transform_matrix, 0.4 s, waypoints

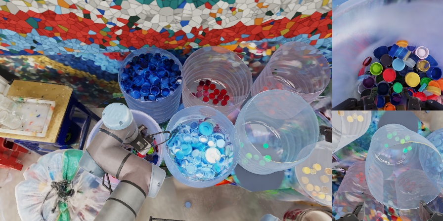R 375 -447 453, 51 -2 -86, 1 100 -1, 87. L 519 113 162, -3 -3 -100, -57 82 0, 43. Camera 299 41 1005, 37 -9 -92, -23 -97 0
right matrix: -0.858 0.010 0.513 0.375 0.002 1.000 -0.017 -0.447 -0.513 -0.014 -0.858 0.453; gripper: 0.087
left matrix: -0.819 -0.573 -0.034 0.519 -0.573 0.819 -0.027 0.113 0.043 -0.002 -0.999 0.162; gripper: 0.043

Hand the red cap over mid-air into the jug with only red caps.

left matrix: -0.705 -0.708 -0.038 0.513 -0.707 0.706 -0.037 0.111 0.053 0.000 -0.999 0.120; gripper: 0.044
